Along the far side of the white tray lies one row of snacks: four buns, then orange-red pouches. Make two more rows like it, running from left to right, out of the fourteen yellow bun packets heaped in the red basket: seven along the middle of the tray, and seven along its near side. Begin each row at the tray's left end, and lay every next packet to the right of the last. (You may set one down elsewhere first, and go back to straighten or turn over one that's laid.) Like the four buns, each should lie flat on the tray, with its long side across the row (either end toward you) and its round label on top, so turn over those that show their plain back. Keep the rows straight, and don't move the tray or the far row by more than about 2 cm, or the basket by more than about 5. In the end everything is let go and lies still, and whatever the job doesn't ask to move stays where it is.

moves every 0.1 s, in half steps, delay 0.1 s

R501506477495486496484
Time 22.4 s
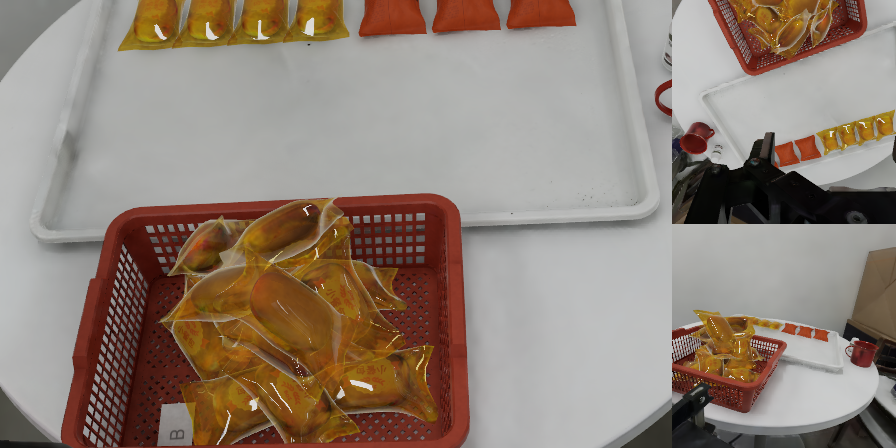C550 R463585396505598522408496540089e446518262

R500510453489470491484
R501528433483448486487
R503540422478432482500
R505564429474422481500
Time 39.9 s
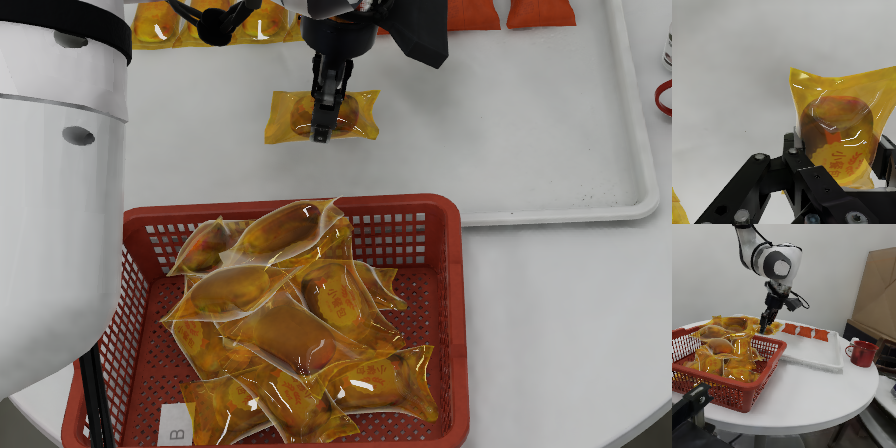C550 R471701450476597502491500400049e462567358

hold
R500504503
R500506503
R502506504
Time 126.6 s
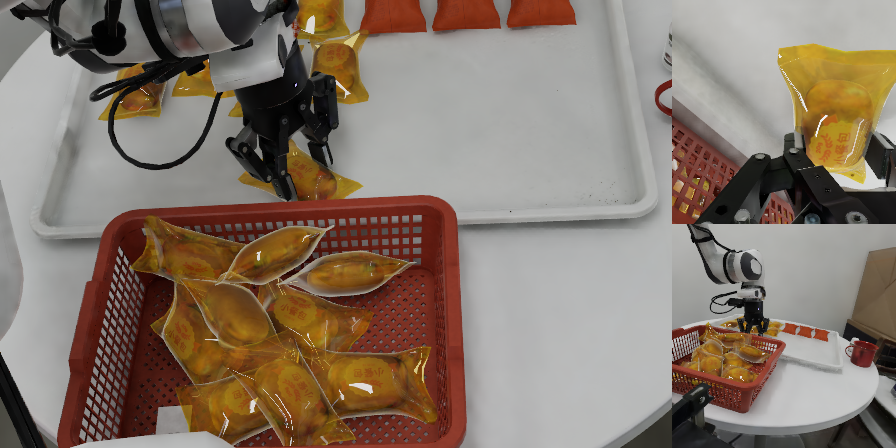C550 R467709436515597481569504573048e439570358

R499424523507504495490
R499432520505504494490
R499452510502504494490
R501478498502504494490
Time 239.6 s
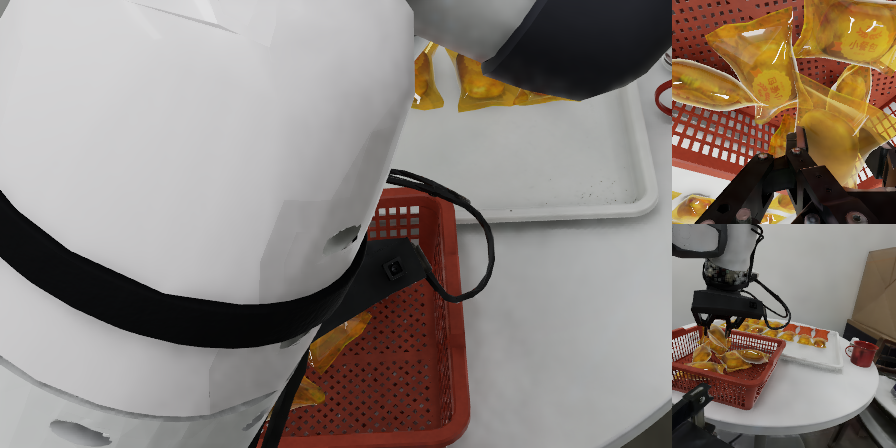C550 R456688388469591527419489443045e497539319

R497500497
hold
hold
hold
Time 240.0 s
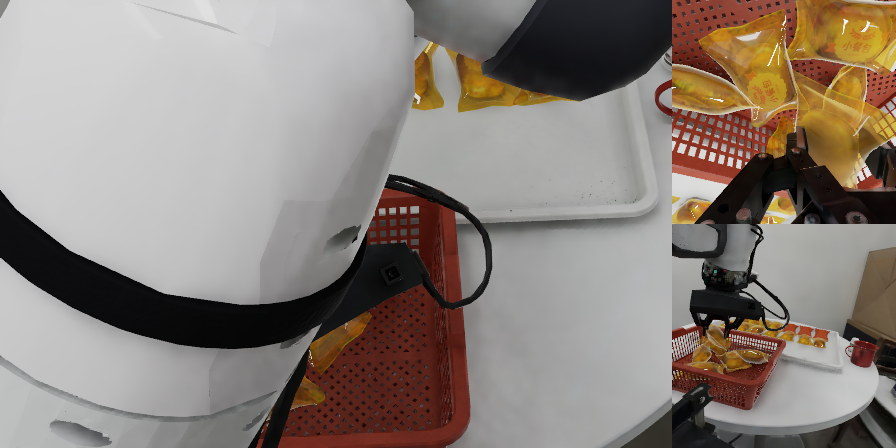C550 R455688388468591527418488444045e497539319

hold
R497478513494512511490
R491458526485524521490
R489444545473540535490
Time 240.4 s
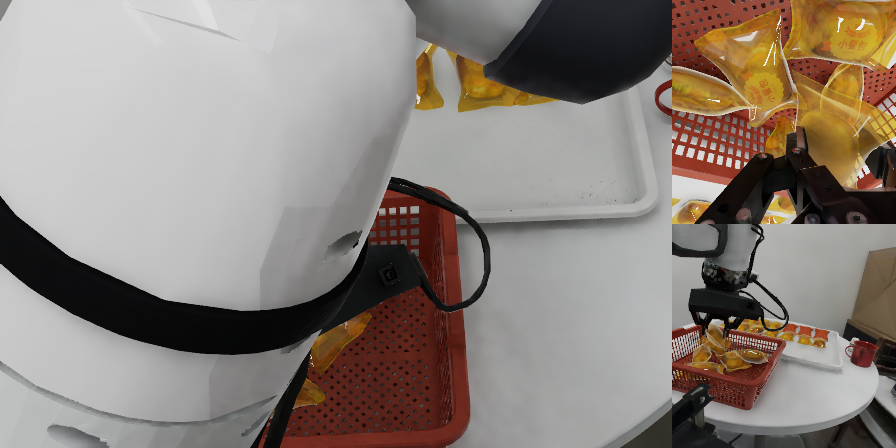C550 R454687388466591526417484447045e497538318

R489440564467550543490
R486444577460556548490
R479452584456558549490
R476462589452558551490
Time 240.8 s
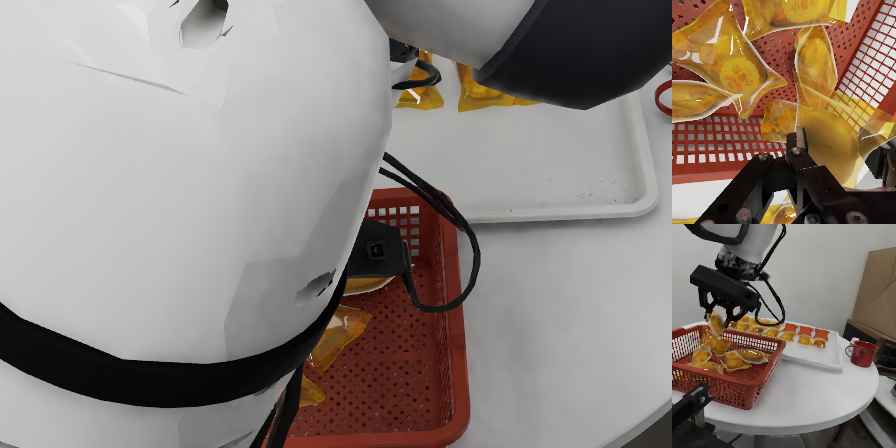C550 R452679394453586519413459473045e495535314

R472472593449556552490
R469484597445554551490
R467494600442554551490
R466506604439552551490
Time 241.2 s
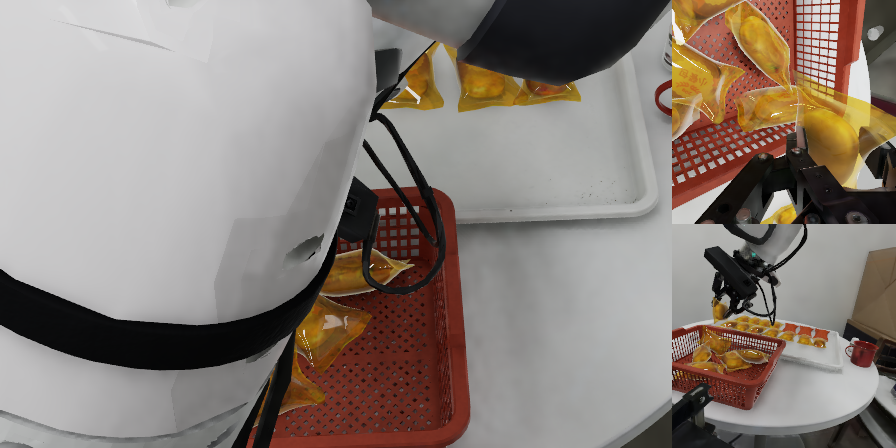C550 R448673404438578512423437511045e494536318

R464514606437550551490
R466524607434548552490
R466532607429548551490
R467540605428544549490
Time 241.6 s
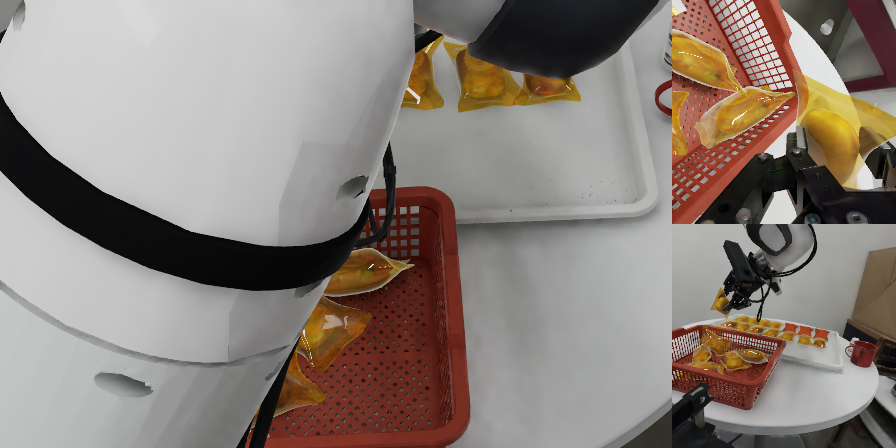C550 R444669415424565505445432549045e496544326

R468546604423542548490
R471556601422538547490
R472564599419534544490
R472576596417530543490
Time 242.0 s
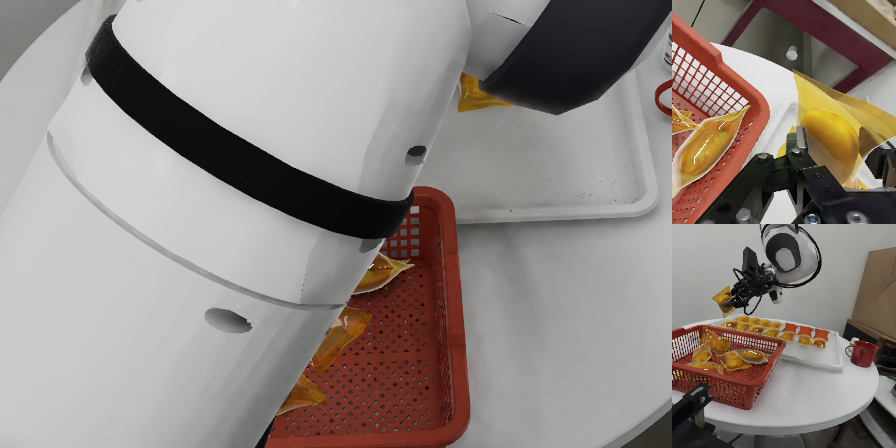C550 R439669427412548499471448580045e498558337

R473588595416528542490
R473606589417522540490
R475624583420520537490
R483638561444514526490
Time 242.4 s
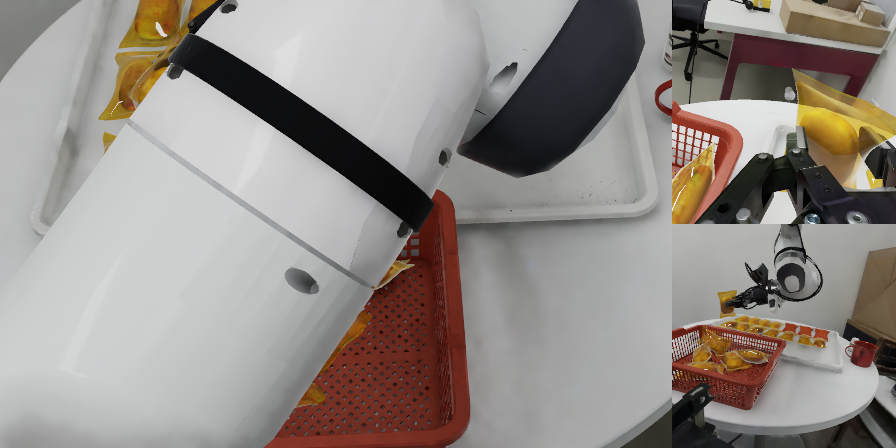C550 R435673438405530494488481597045e497578347

R490646541466510516490
R494632523482506509490
R498612512489504504490
R499590504492502501490
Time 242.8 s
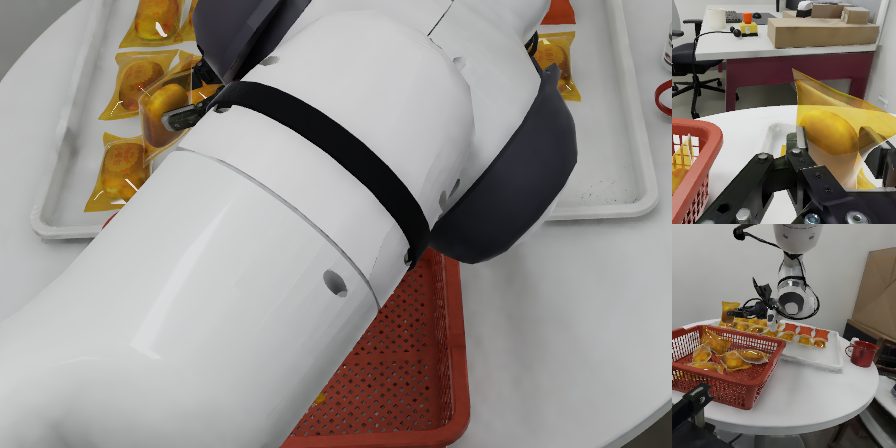C550 R434684444402519494493497600045e493598353

R498580499494502498490
R497570495494500498540e466548513
R498566490495500496540e469540513
R505560488495500496540
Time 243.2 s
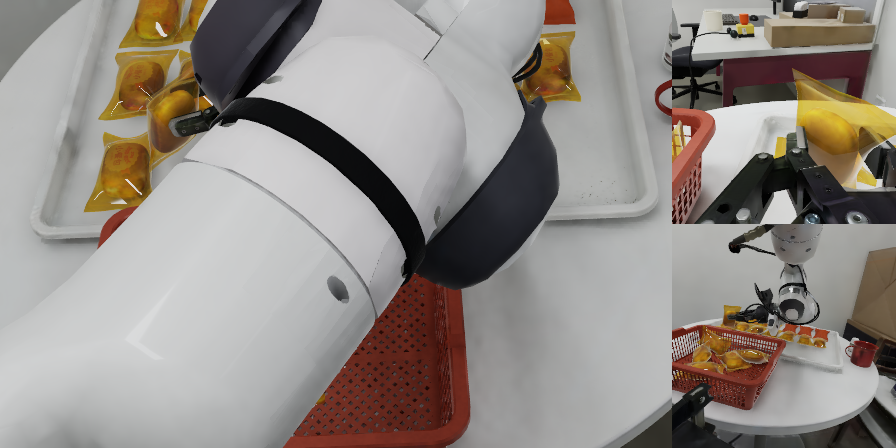C550 R435688446402518494494498600049e491604353

R513552487495500496536
R524546484497500497527
R532542480496502499518
R529542480496502499509
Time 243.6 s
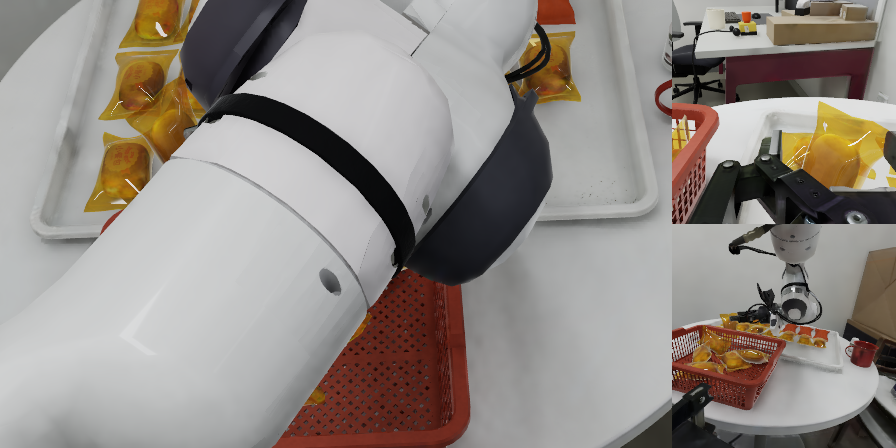C550 R437688446402519493493498600083e490604354

R522542479
R519530480496502483484
R518516481494502469484
R517520480493504442487
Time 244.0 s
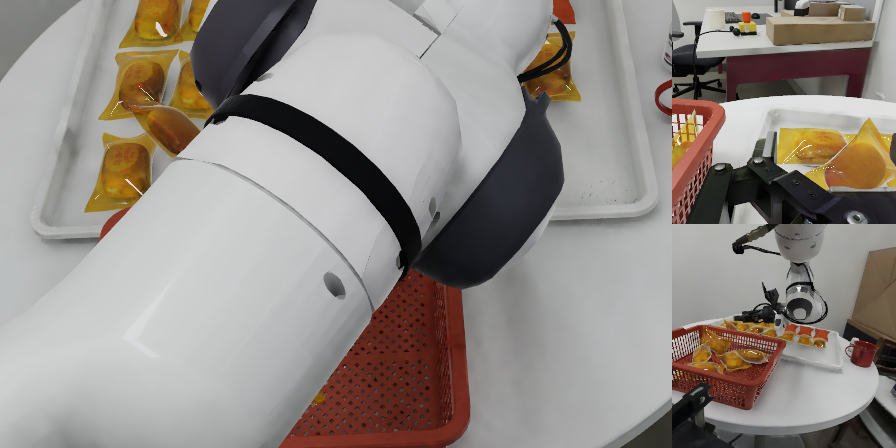C550 R441686446402520494493498600081e491602353

R516530474491506423500
R516542462490506406500
R518550450489504397500e406304497
R522556445490506396500
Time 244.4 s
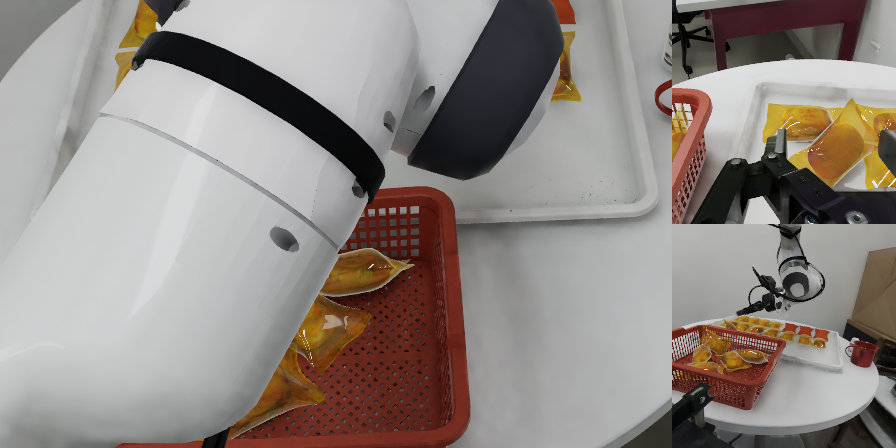C550 R443684449413548498497500600072e488582353

R528558445493508396500
R532558449495510397500
R534556450496510398500
R534558456498510405500
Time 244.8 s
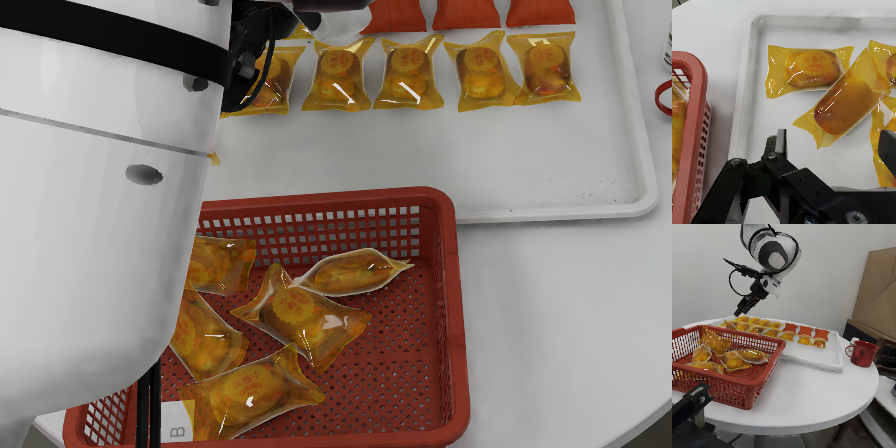C550 R444687448446584499502503600072e471561353

R531558463502510410500
R528550469503508437500
R527544473502504463500
R531536479501500480500
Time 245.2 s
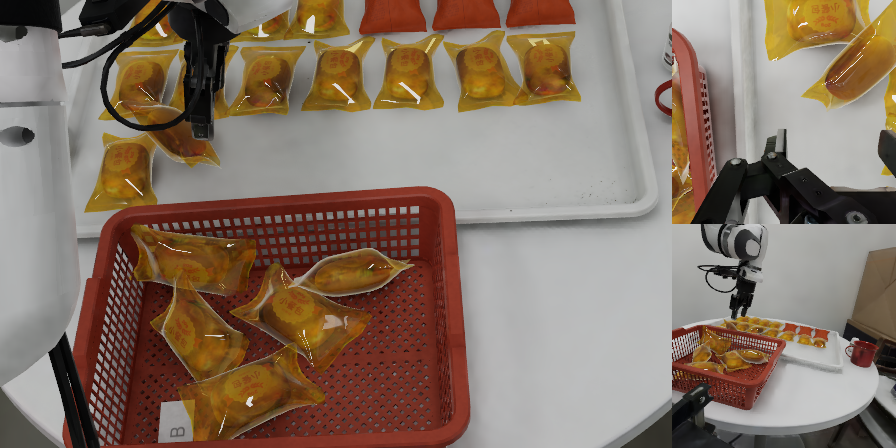C550 R443690445481598500508501600072e453554352

R541532482500500487500
R537530484501498490500
R526530485499498492500
R513528485499498494500
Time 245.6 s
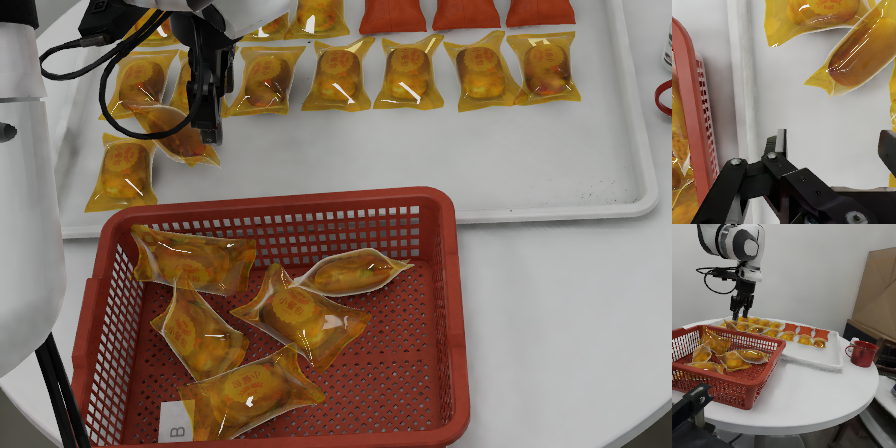C550 R447691444486599501510501600072e451553352

R504522493
R498516499
R497510503
R498508506
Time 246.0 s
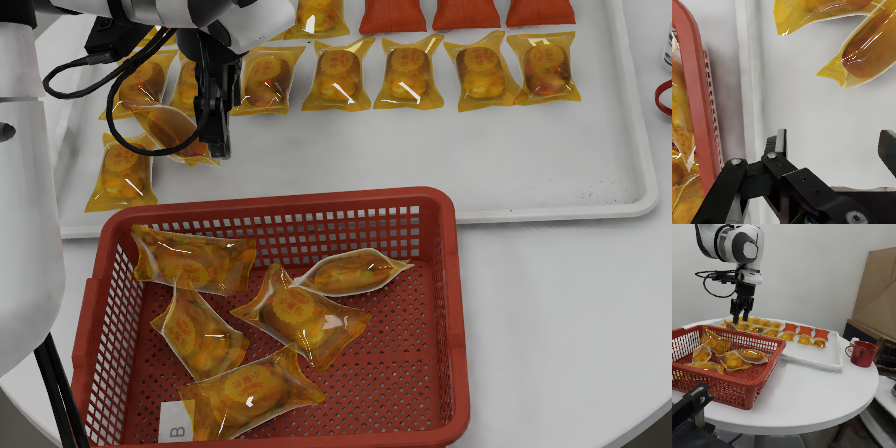C550 R448694442488599500509501600072e451553352

R499506507
R502504507
R502502507
R501500508
